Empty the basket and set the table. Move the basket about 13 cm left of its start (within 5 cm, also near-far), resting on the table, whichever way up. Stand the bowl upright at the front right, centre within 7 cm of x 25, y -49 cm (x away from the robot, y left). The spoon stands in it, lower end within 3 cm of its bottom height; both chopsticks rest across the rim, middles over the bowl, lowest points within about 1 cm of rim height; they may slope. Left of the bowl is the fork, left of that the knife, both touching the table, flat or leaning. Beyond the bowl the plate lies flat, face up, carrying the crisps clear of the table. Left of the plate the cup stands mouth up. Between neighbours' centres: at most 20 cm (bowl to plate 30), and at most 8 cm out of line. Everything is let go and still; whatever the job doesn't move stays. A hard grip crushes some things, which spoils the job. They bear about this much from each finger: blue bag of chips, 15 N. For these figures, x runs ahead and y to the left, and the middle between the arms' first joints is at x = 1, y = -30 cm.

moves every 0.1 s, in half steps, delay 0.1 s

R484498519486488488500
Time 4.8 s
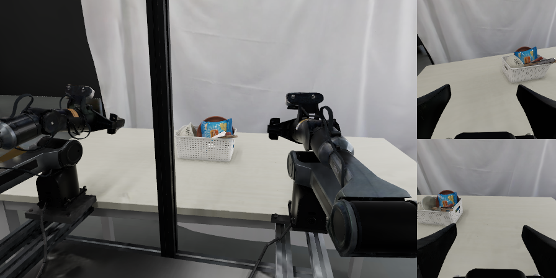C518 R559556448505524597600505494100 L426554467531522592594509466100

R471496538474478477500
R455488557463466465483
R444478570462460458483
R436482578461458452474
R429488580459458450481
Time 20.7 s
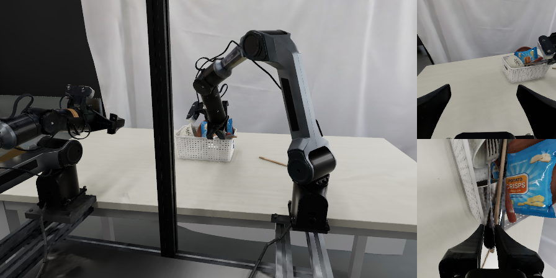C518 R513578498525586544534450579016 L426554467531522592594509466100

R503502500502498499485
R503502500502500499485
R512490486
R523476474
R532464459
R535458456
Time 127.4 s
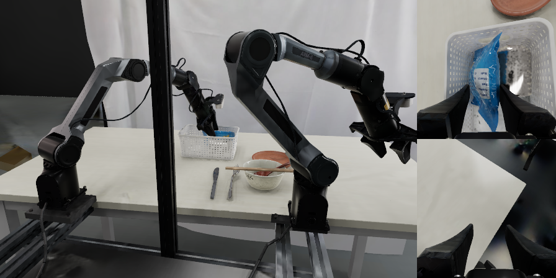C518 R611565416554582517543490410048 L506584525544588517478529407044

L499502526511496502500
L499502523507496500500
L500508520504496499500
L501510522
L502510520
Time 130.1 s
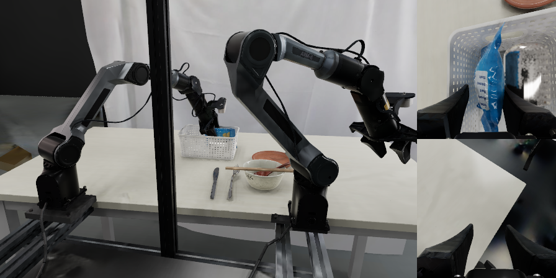C518 R611565416554582517543490410048 L508587529544587522479534408045

L497496510500506503500
L495498506500506503496
L492500506500506503500
L493500505500506503495
L493500505500506503500
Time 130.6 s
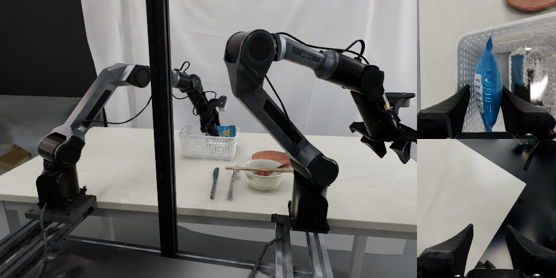C518 R611565416554582517543490410048 L509585531544587522477535409041

L494500502498504501495
L494500502
L493500500498502501495
L493498500
L493500500498502501495
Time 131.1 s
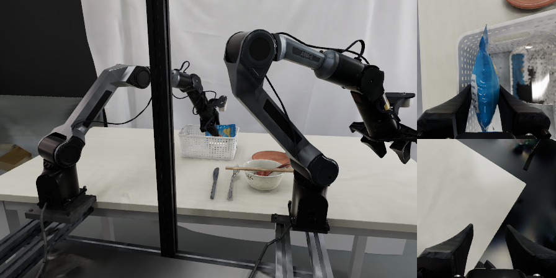C518 R611565416554582517543490410048 L509585531544587522476535410034

L494500499
L496498501498502501495
L496498501
L493498500498502501495
L493498500498502501495
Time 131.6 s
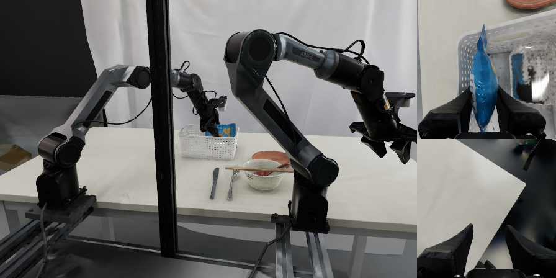C518 R611565416554582517543490410048 L509585531544587522475535410028

L493498500498500501495
L494498502498500501495
L496498501498500501495
L496496501498502501495
L496498501498502501508
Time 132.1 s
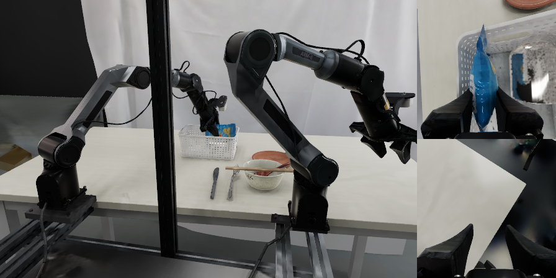C518 R611565416554582517543490410048 L509585531544587521475535410026

L493498500
L493498500
L493498500
L493500500
L493500500
L493500500
L493498500
L493498500
L496498501
L496498501
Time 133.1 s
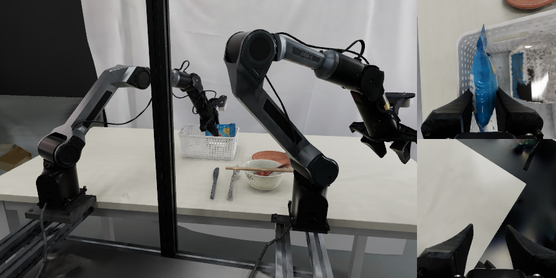C518 R611565416554582517543490410048 L509585531544587521475534409025

L496498501
hold
L496498501
hold
hold
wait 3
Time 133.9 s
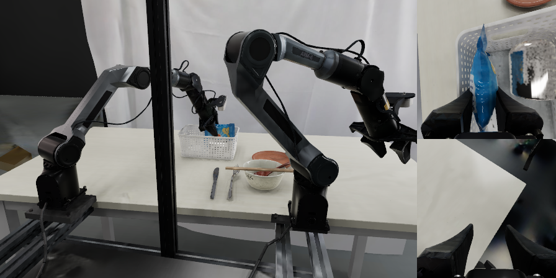C518 R611565416554582517543490410048 L508585532543588520474534409025

hold
L500486500
L498476501
L496466501
L494462499
L492460499
L492456499
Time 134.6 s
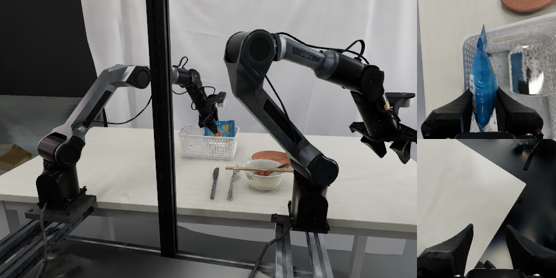C518 R611565416554582517543490410048 L508581531544588519473533410025

L493442500503496498500
L493432500505496497500
L496414501505498497500
L496404501507498495500
L494430499
